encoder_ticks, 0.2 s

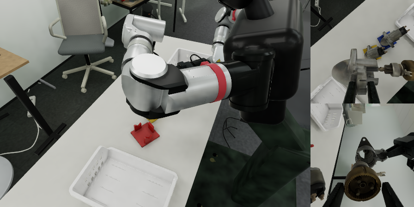R joints -57 -60 95 -122 78 53 -57, 307 -10 310, 66 75 -3, 2 2 100, 62. L joints -94 74 -61 -115 86 70 63, 404 121 408, 29 -27 -92, -66 -75 1, 17. Camera 41 691 913, 31 -61 -73, -89 -45 0
1399,1368,3134,659,2934,2647,1405,62,975,2889,1355,739,3028,2847,2770,17

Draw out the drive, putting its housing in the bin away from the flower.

1407,1366,3134,653,2953,2663,1407,21,975,2889,1355,739,3028,2847,2770,0
